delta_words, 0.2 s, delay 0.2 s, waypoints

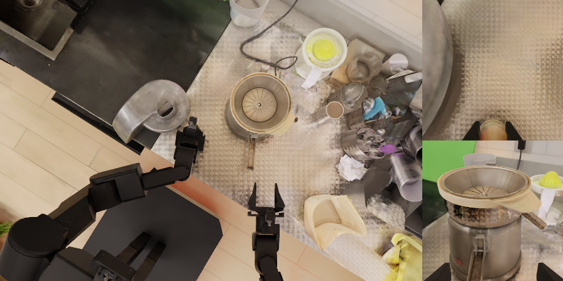R 166 1121 -46, 4 13 99, 100 0 -4, 59. L -64 1351 164, 13 75 65, 98 0 -20, 17. Camera 1392, 0 100 9, 100 0 0

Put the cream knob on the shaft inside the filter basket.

R left 1 up 1 away 1 tipaway 0 open 1 L up 90 near 10 tipaway 1 cw 11 tipright 1 close 5
